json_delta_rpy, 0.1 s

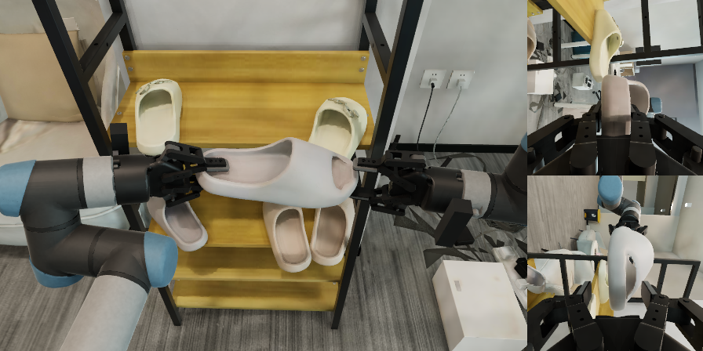R 610 -145 915, 16 99 0, -4 0 100, 61. L 596 89 939, 31 -93 -18, -2 -20 98, 25. Camera 151 -9 1401, 69 3 -72, 4 -100 -1

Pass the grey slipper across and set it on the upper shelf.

{"right": {"position": {"x": 0.4, "y": 1.2, "z": 0.2}, "rotation": {"roll": 0.2, "pitch": -0.3, "yaw": -0.2}}, "left": {"grip": 0.00}}
